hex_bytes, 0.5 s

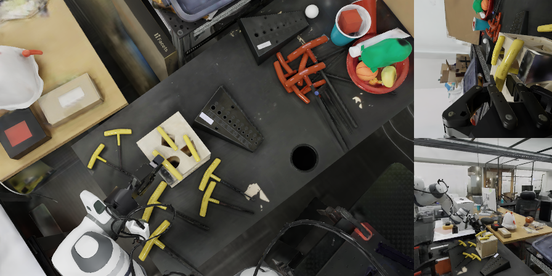R -108 1217 105, 62 23 75, -8 97 -23, 27. Camera 1387, 1 99 14, 100 -1 0

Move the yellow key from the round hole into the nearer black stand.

8007B87983A27ED85EA49
